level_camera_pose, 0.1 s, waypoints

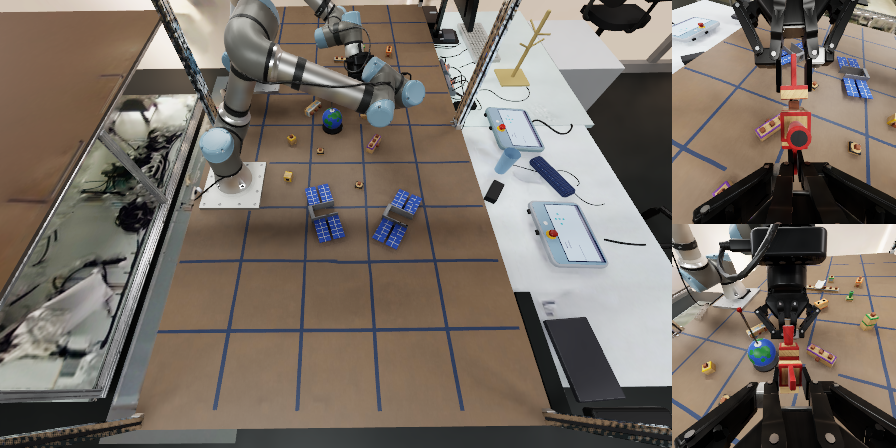R 129 772 1002, -35 63 69, 93 14 34, 31. L 94 820 1074, 13 76 -63, -92 -13 -36, 6. Camera 991, -1 87 49, 100 1 0
R532693501465563569593514534031 L524705518513576437408487464006

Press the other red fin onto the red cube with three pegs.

R532693501465563569593514535000 L524705518513576436408486464000
